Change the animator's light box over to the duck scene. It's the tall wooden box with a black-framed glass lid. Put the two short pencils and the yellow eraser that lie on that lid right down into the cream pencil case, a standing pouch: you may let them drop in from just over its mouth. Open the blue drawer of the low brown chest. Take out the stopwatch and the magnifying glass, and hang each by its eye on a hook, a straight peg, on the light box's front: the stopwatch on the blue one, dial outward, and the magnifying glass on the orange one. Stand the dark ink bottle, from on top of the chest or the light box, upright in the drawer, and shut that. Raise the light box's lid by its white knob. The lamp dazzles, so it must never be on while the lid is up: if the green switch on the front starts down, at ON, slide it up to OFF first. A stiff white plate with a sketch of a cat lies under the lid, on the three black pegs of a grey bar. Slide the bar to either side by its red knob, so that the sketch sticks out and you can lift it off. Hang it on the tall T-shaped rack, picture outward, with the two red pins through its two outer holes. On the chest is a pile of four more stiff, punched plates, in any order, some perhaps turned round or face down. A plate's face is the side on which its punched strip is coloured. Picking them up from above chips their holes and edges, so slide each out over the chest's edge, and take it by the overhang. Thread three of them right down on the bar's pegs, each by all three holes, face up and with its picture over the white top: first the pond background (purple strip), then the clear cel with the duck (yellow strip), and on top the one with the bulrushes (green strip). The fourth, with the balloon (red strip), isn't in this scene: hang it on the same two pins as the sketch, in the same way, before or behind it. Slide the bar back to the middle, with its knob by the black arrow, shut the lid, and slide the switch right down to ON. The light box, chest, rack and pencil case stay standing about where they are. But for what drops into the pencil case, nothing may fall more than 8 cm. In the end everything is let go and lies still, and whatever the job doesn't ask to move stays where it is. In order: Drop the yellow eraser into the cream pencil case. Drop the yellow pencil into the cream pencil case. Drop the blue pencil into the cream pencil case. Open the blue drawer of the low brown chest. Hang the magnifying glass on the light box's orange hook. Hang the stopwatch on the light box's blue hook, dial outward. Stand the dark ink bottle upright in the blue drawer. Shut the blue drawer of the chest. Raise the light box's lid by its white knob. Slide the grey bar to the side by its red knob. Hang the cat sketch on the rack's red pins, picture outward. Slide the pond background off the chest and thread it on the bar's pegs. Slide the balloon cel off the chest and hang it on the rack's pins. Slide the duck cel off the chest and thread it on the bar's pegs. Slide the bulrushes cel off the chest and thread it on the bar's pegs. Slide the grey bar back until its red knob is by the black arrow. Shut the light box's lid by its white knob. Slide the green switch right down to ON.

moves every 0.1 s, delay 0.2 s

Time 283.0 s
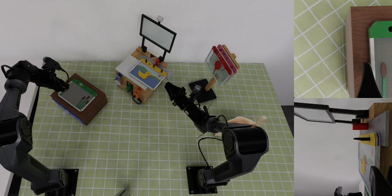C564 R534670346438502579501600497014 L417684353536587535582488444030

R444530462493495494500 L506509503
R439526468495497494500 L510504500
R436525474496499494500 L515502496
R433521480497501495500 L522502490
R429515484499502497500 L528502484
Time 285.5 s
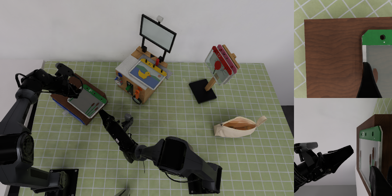C564 R461687320436501577500600498014 L433679345537585539582490443030

R496504500 L515458501507502496500
R496504499 L514463499506502497500
R496504499 L512470499506502497500
R496504499 L511474499505502497500
R497504500 L509478499505501497500
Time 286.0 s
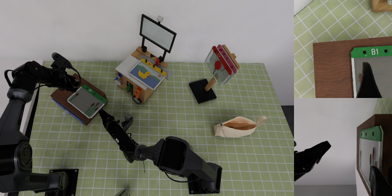C564 R460687320436501576500600499014 L437663346541580545579494439030

R497504500 L509480499504501498500
R497504500 L508483499504501498500
R497505499 L507485500503501498500
R497505499 L506486500503501498500
R497504499 L506487500503500498500
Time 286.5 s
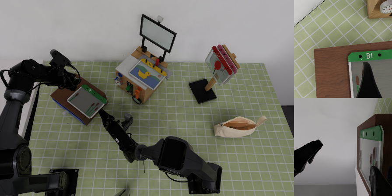C564 R460687320435501576500600499014 L438659346542578546578494438030

R498504499 L505489500503500498500
R498503500 L505489500
R498503500 L505490500
R498503500 L505491500
R498503499 L504491500
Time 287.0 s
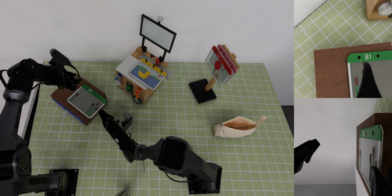C564 R460687320435502576501600498014 L439657346543577547578494438030

R498503499 L505491501
R499503499 L505492501
R499502499 L504491501
R499502499 L504491501
R499502499 L505492500
R499502500 L505492501
R499502499 L504491501
R499502500 L504491501
L505492500
L505491501
L504491501
L504491500
L504491501
L505492501
L505491500
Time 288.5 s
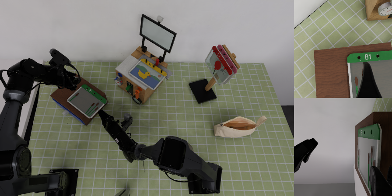C564 R460688320435503576502600498014 L439657346543577547578494438030

L504491500
L504492501
L505491501
L505492500
L504492501
R500500500500500500512 L504491501
R500500500500500500512 L504491501
R500500499500500500506 L504491501
L504492501
L505492501
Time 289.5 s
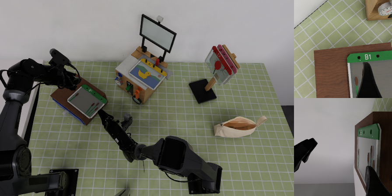C564 R460688320435503576502600498025 L439657346543577547578494438030

L504492500
R495500506500501501500 L504493500
R490499512501501502500 L503493500
R489499515 L503494500
R490500514501502501500 L503494500
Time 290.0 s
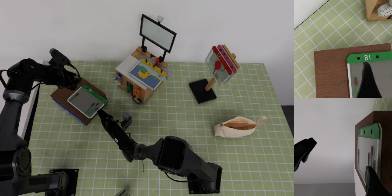C564 R458688322435502576501600498025 L439657346543577547578494438030

R492500511 L503494501
R493500508 L503494501
R497501507 L503494500
R499501506500501501500 L503494500
R499501505 L503494500
